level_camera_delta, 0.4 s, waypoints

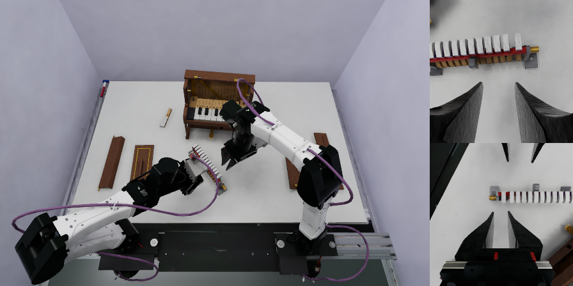R 55 811 396, -13 99 -9, -56 0 83, 20. L -44 844 365, 73 46 51, 51 13 -85, 36. Camera 971, 1 86 51, 100 -1 0

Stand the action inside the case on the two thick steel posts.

R500500500500500500501 L498524555504495465501
